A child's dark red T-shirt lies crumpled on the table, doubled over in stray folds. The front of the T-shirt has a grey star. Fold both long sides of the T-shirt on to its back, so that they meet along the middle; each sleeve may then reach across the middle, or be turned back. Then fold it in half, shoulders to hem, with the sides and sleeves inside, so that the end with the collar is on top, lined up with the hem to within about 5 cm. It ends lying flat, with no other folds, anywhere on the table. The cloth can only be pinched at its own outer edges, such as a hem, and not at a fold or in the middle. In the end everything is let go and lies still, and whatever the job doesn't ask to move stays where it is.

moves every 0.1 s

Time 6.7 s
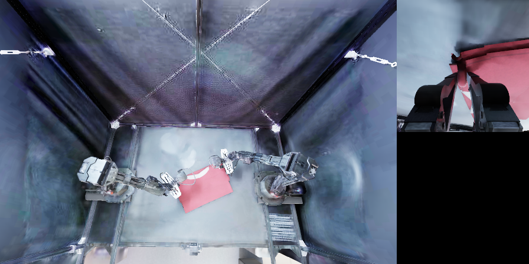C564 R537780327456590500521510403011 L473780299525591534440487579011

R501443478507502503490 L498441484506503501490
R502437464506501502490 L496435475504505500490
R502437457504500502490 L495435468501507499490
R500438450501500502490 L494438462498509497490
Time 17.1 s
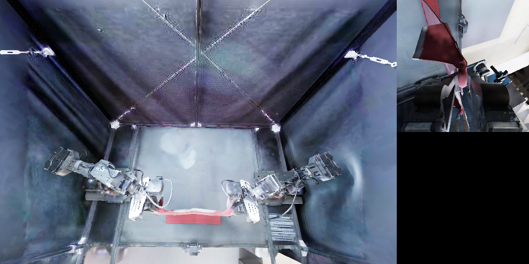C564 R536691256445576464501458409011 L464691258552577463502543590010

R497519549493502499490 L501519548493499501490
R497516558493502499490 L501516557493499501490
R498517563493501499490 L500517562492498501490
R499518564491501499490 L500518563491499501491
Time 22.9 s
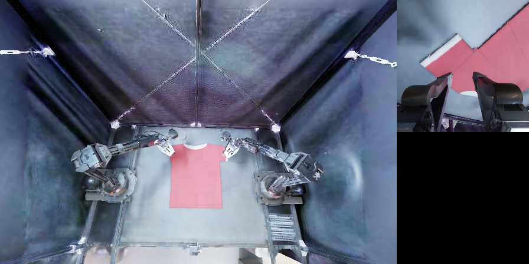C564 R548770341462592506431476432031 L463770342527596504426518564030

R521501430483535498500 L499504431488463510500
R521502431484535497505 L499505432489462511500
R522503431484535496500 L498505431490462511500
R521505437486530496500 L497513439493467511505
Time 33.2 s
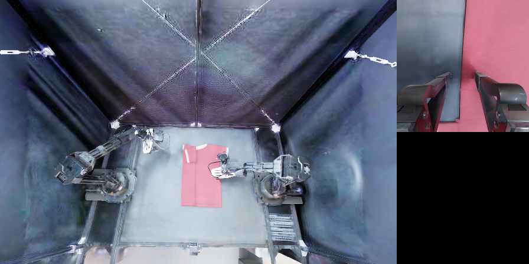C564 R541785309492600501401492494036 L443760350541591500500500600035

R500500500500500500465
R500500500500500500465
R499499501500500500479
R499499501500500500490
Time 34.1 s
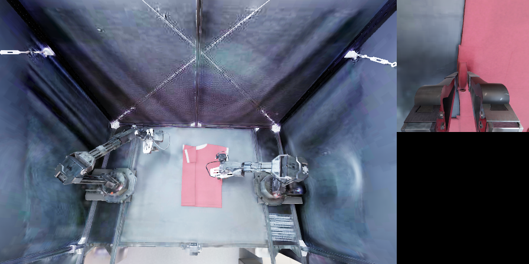C564 R541782309503600501400503495011 L443760350541591500500501600035

R491473500502499464490
R484465499503499458490
R477461500503500457490
R464462499503500463490
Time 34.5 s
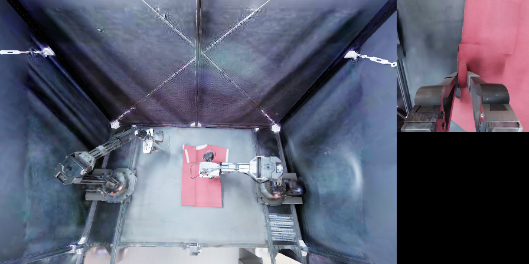C564 R535771309550587503414550494011 L443760350541591500500501600035

R454464498503500470490
R445478497502500486490
R440491496501500500490
R444511497500500512490
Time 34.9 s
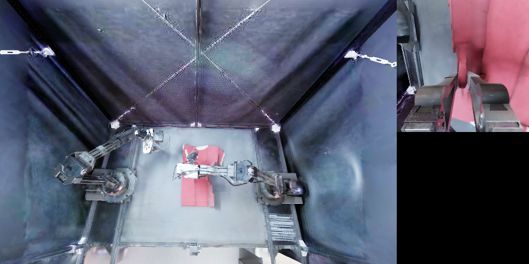C564 R517766308563578504422563494011 L443760350541591500500501600035

R450526497499500518490
R465530498500500518490
R477528499500501514490
R489516499500501508490
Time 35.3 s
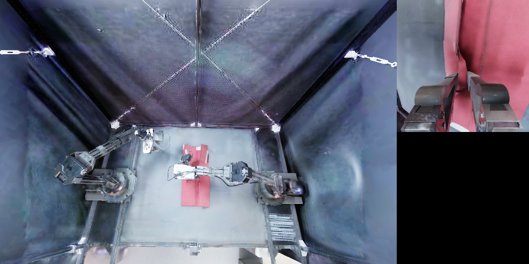C564 R505776307549587504413549493011 L443760350541591500500501600035

R495506499500501504490
R497501500
R498499500
R498499500
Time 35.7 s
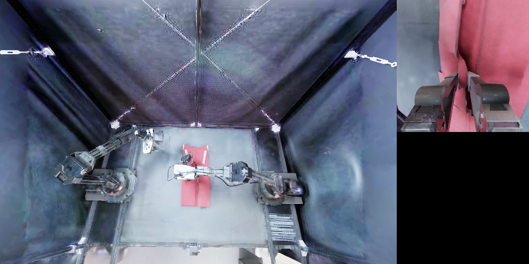C564 R505777307547588503412547493011 L443760350541591500500501600035

R498499500
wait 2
R498498500
R499498500
hold
R498498500
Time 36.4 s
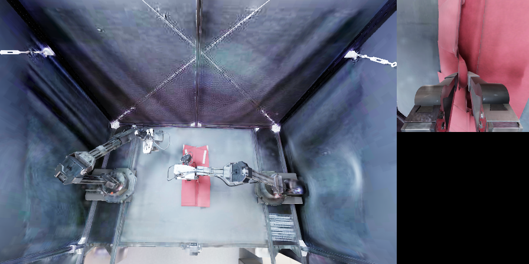C564 R505777307547588503412547494011 L443760350541591500500501600035

R499498500
hold
R499499500501500501515
R499499500500500501515
R500498500500500500511
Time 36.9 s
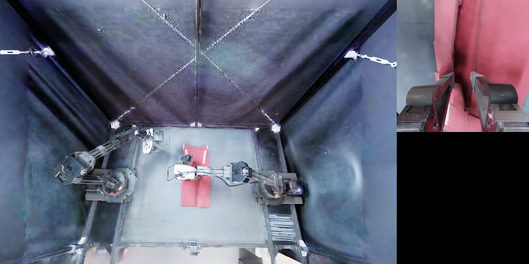C564 R504778307545589503411545494024 L443760350541591500500501600035

R501497500
R502497501
R500498500
R500498500
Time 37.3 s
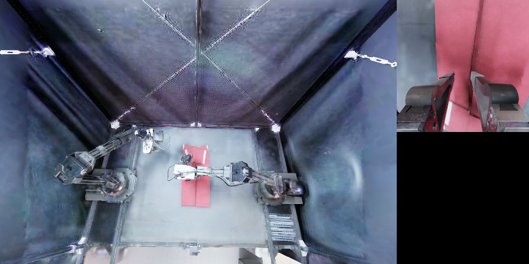C564 R504777307546589503412546494024 L443760350541591500500501600035

R497488500
R495479500
R501470512496490507500 L503501504500502499500
R510469523491481513500 L507502507500503498500
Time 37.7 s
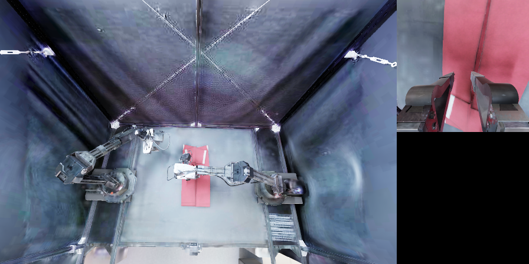C564 R505771308543590504411543485024 L443761350541591499502501600035

R522474538488473521500 L511502512500504496500
R532485549487469524500 L514501517500505494500
R536493553489466526500 L515500518500505493500
R538496552491465527500 L516500518499505494500
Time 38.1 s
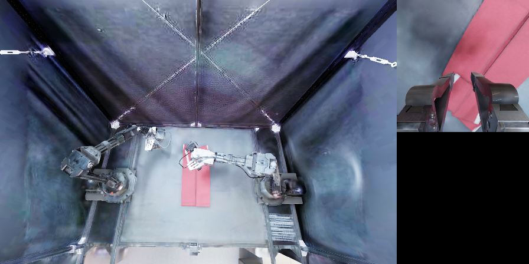C564 R515764323514599500419511443024 L447763354546589495509501600035

R538497549495464527506 L516500518499505494500
R537497548497464527506 L517499518500505493500
R536498548501464527500 L517499518500505493496
R534499547503465528500 L519500517500505493500
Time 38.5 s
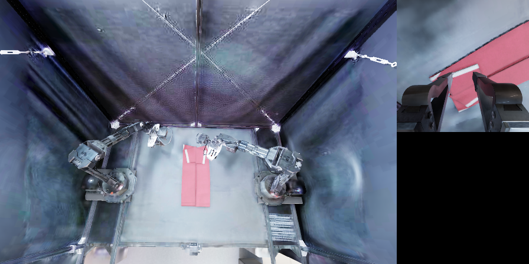C564 R528762340481598496459488410029 L452765360551585490517501599033

R517507545505468527500 L534504514500504494500
R500514542506471525500 L549506512501502495500
R481522535506475522500 L564508505501502497500
R469529529506479518500 L571510500
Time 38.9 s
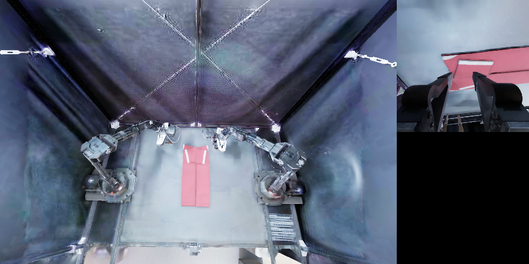C564 R528765354455589491502491400029 L467769363554583488519501598032

R465533525506483516500 L568513500
R465534525506485515500 L563516501
R478537519503493510500 L542522501
R489541513500499505500 L524526501
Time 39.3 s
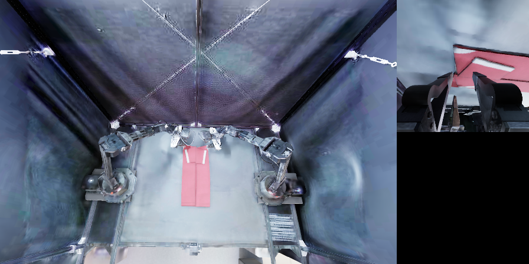C564 R518774359445582488522500402029 L484777362554583487520502598032

R496533508 L510520502
R500527505 L507512502
R501517504 L506502501
R502512503 L505497500
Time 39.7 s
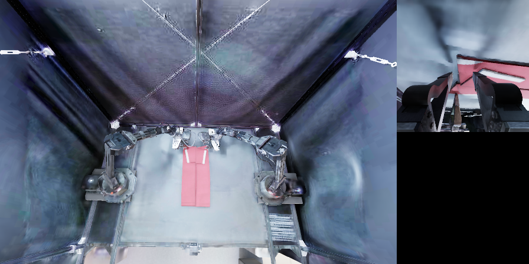C564 R516781360443581488522501402029 L486784363554583488520501598032

R503509503 L504496499
R503509502 L504496499
R503509502 L504496499
R503509502 L504496499
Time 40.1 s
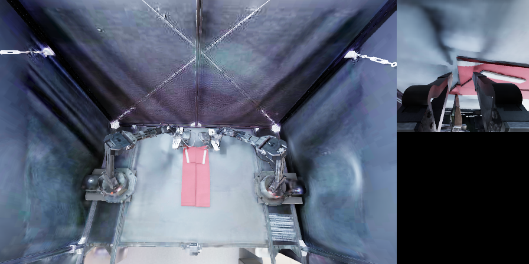C564 R517782361443581488521500402029 L486784363554583488519501598032

R503507502 L503496500
R502504501 L503496500
R501503499 L502497500
R501503500 L503496500
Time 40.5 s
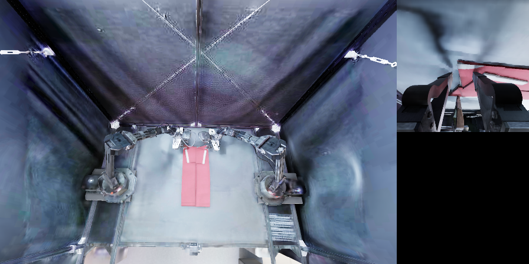C564 R517783361442581488520500402029 L486784363555583488519501598032

R501503499 L502496501
R501502499 L501497501
R501502499 L500498501
R500502499 L500498501
R501502499 L500498501
R501502499 L500498501
L500498502
L500498501
hold
